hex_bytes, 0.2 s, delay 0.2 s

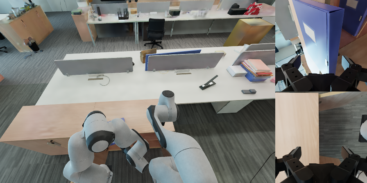R 163 836 377, -2 100 -4, 5 -4 -100, 85. L -175 1074 256, -65 45 60, 7 83 -55, 85. Camera 1558, -1 78 62, 100 2 0

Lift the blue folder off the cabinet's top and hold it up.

8008008008008008000037EA83382F8818267B4003
